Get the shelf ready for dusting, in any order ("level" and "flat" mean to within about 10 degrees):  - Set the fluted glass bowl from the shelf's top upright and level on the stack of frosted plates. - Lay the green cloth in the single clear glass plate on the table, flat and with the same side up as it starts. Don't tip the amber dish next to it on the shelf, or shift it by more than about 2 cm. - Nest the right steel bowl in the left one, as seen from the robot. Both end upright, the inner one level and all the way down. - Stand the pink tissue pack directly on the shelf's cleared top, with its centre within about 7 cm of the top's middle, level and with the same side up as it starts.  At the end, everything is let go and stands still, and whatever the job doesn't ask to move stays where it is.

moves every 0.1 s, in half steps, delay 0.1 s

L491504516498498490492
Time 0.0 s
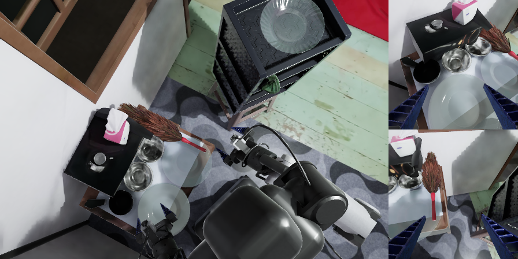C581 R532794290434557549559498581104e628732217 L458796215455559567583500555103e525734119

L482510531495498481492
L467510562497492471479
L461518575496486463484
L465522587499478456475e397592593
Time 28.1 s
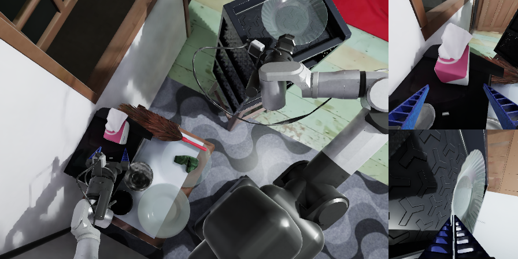C581 R581732368527557578518418554005e614667298 L418797278505550586600500495102e433715173

R477448514504496500497
R475458513
R479466513504498500497
R488480508
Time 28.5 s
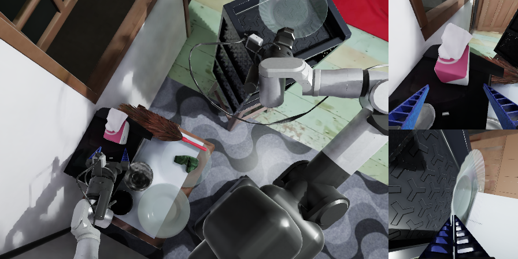C581 R577724370526555579516417553005e614666298 L418797278505550586600500495102e433715173

R496488505
R498492504
R498492504
R498494504
R498494504
R498494504
R499496502
R499496502
R497496501
R497496501
R497496501
R499496502
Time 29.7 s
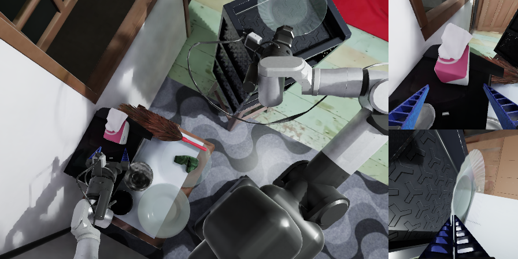C581 R576722371525555580516416552005e613666298 L418797278505550586600500495102e433715173

R499496502
R499496502
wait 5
R477494497500492500497
R456488496500486500497
R419478491499474502497
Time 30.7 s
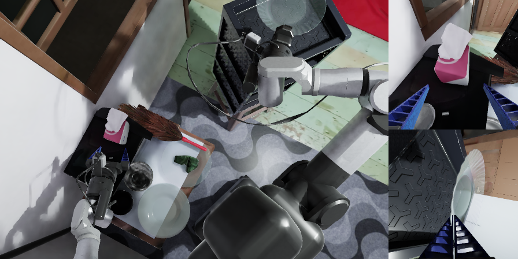C581 R573721371523554581514416552005e613665298 L418797278505550586600500495102e433715173

R399472487500466500497
R374468478500456500497
R363470474500450500497
R359476468499444502497
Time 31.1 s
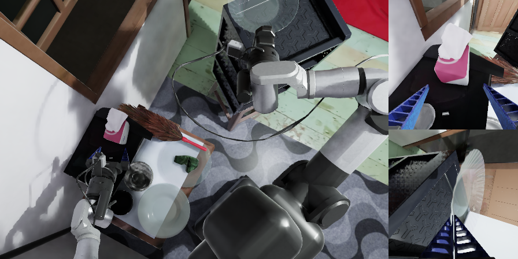C581 R552715368501554584500416554005e609661299 L418797278505550586600500495102e433715173

R364482463500442500497
R379500452500440500497
R390510446500440500497
R422538438497442501497
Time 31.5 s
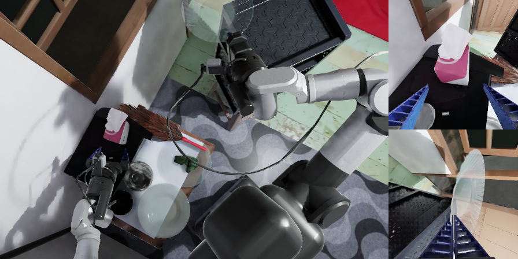C581 R525713360466554577477416549005e609661298 L418797278505550586600500495102e433715173

R446556433497444501497
R487590425496450498497
R510602417498450499497
R525618411496454500497
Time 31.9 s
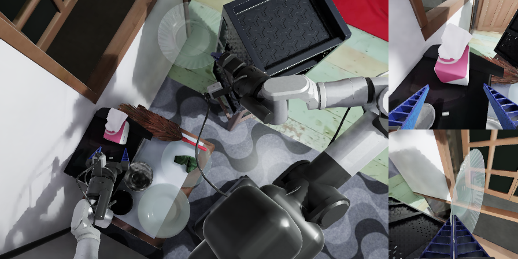C581 R516725346439554558460416535005e620671295 L418797278505550586600500495102e433715173

R526618409496456500497
R523620406494454499497
R520618404494452499497
R513616403494452499497
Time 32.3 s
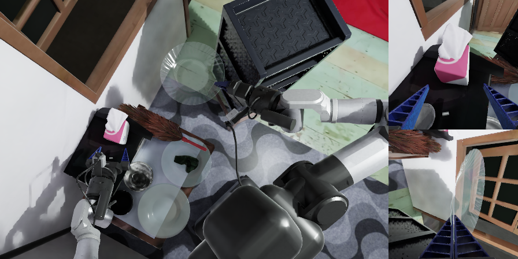C581 R520747328423554534450416519005e633684286 L418797278505550586600500495102e433715173

R507614403494452499497
R492606397496448500497
R486602396497448501497
R475590398496448500497
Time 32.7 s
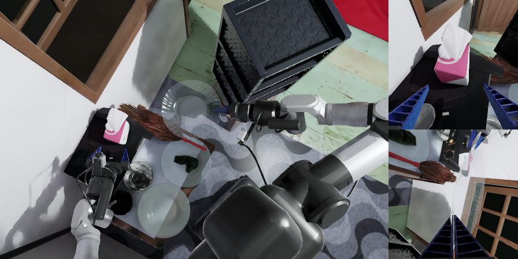C581 R520770308416555503445416500004e632692288 L418797278505550586600500495102e433715173

R480552435496470500497
R472548429498466499497
R458566399496456498497
R446572379496448498497
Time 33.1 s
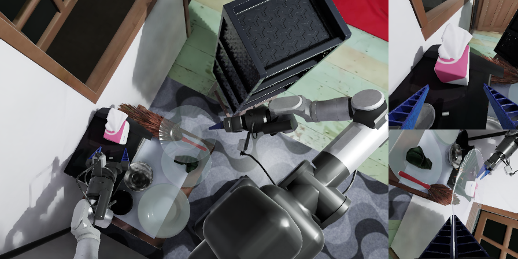C581 R515783293419556480446417485004e623700296 L418797278505550586600500495102e433715173

R441564379496450498497
R438556382496454498497
R433552382496454498497
R433550382497456497497
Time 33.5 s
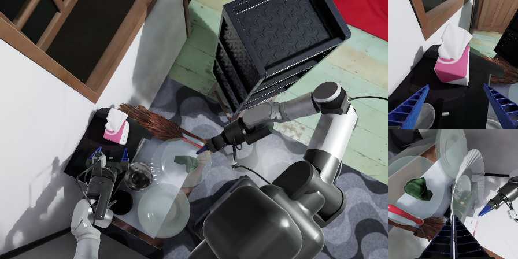C581 R503797269431556454453417469004e603712305 L418797278505550586600500495102e433715173

R430546385498458495497
R430544385498458495497
R432546390498460495497
R434550395498466495497
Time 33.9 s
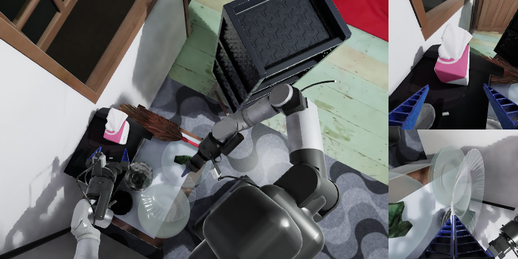C581 R488807246450557435463418456004e575722306 L418797278505550586600500495102e433715173

R449560417499478497497
R461566435499486497497
R480558461497494497497
R488538473
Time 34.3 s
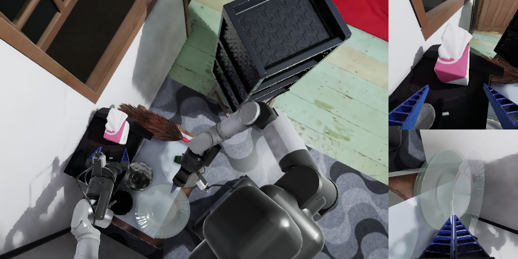C581 R478819230461558429469419450004e556731297 L418797278505550586600500495102e433715173

R498520488
R502504490
R502496490
R502496490
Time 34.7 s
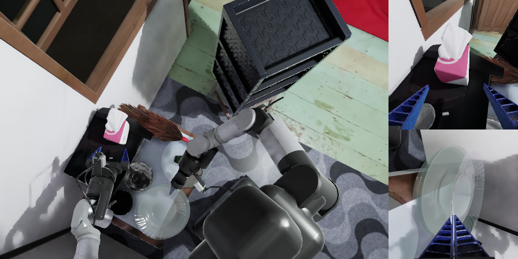C581 R477823229461558429469419450004e554735293 L418797278505550586600500495102e433715173

R504496491
R504496491
R504496491
R504496491
R504496491
R504496491
R503496493
R502498494
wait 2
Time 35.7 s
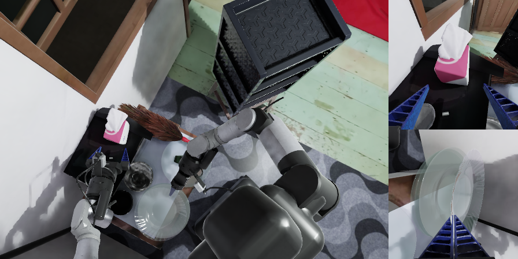C581 R477822228462558428469418451004e554736292 L418797278505550586600500495102e433715173

hold
R506518501
R513536501499500497497
R509542504
R503536503
R498520504500502500514
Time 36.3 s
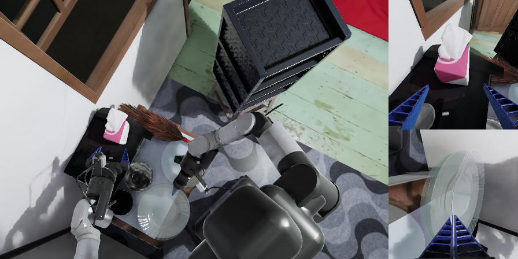C581 R479828228463558427468418452004e554739289 L418797278505550586600500495102e433715173

R499508502501502498513
R497502501500500500510
R501504503
R503504503
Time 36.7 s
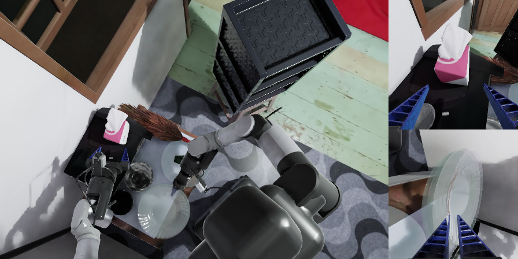C581 R478829228462557427468418453016e554740288 L418797278505550586600500495102e433715173

R503506503
R503506503
R503506503
R500506504
R500506504
R501504503
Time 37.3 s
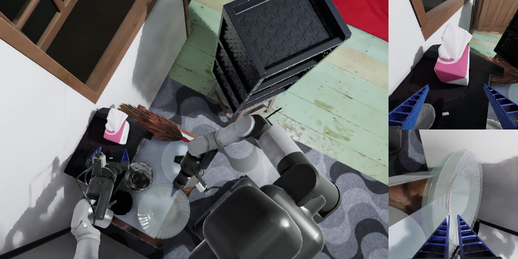C581 R478829228462557427468418453016e554741287 L418797278505550586600500495102e433715173

R503504503
R503504503
R503504503
R503504503
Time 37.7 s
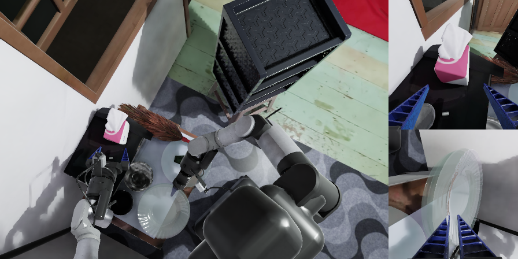C581 R478829228462557427468418453016e554741287 L418797278505550586600500495102e433715173

R503504503
R503504503
R509504515 L498508514
R513502525 L499518528
R520490544 L500522539
R526480555 L496524540
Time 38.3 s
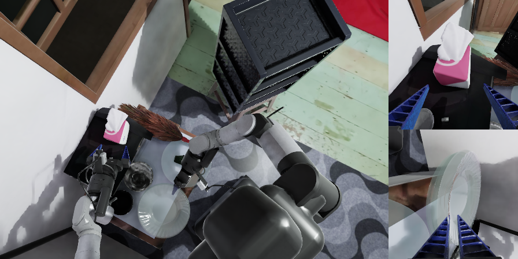C581 R480829231463557427468418453016e555740289 L418800282505550586600499495102e434717177

R522470555496508494505 L495526541
R512462542489512491505 L495526541
R503460529480518485511 L496522535
R497462523475526478509 L494516528
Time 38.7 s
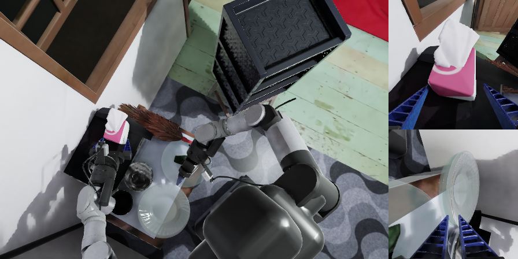C581 R485824241461556427459418459022e561735296 L418805290505550587600499495102e438722187

R494456519470532474516 L496508514
R492452523466534472512 L498502506
R492450525466534472517
R491448527466534472511
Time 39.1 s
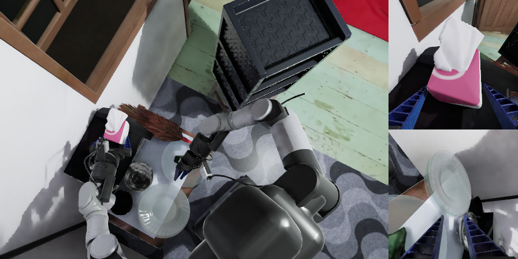C581 R485816246454548425437423490041e566732300 L417807293504550586600500495102e441724191

R490444528464534472517
R487440529464534472512
R488436532466534472518
R488434532466534472512
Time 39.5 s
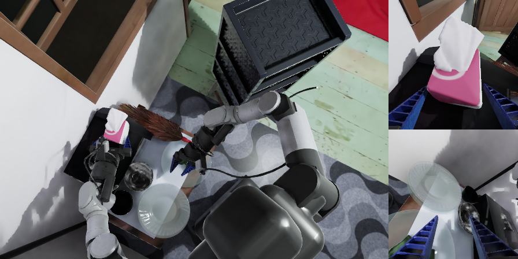C581 R483805252444540427424441526061e571726304 L417807293505550586600500495102e441724192

R489432535465534470540
R487428536466534472534
R488424538466534472522
R488422538466532472505
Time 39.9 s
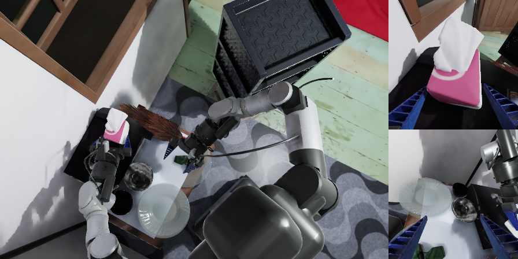C581 R481791260434535434425470558101e576716309 L417807293505550586600500495102e441724192

R487428536471528477500
R488436532476524481500
R493452521482516486500
R494464515489510491500
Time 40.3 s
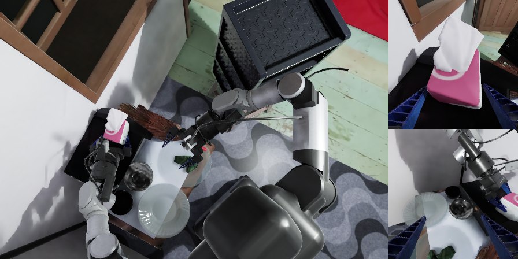C581 R479778267428535440435496576103e580706312 L417807293505550586600500495102e441724192

R496482505495504496500
R496492500
R496498498
R496496498
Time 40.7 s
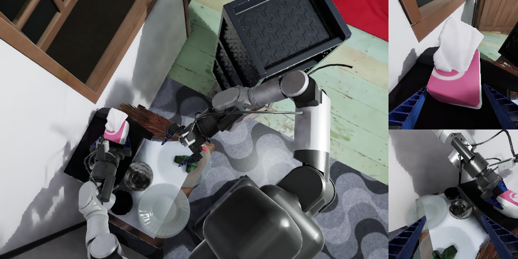C581 R479775269427535441438500578103e580703313 L417807293505550586600500495102e441724192

R498496499
R498496499
R498496499
R498496499
R496498498
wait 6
L500500500500500500460
L500500500500500500460
L500500500500500500460
L500500500500500500460
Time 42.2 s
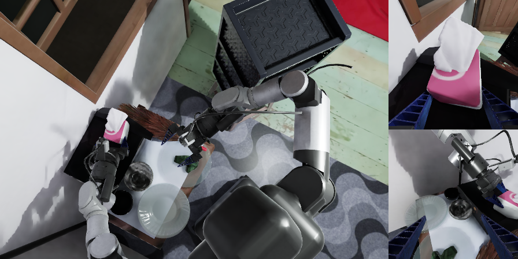C581 R479775269427535441438500578103e580703313 L417807293505550586600500495077e441724192

L500500500500500500460
L500500500500500500460
L499482491500500500460
L501464483
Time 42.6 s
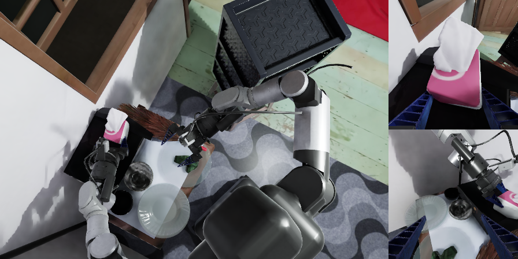C581 R479775269427535441438500578103e580703313 L418806292505550586600500495076e440723190

L508442466502506501490
L522430453503514499490
L542440429501524498490
L559454414501532498490
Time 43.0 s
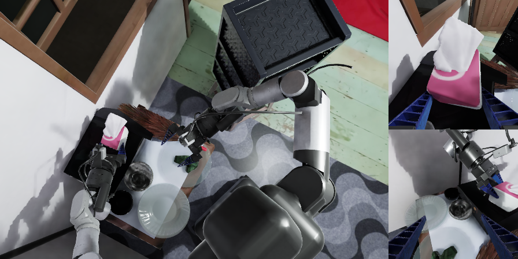C581 R479775269427535441438500578103e580703313 L419795284510550586599501488076e433713179

L578466405500538500490
L586466406500542500490
L601468417501546498490
L602472424500546500490
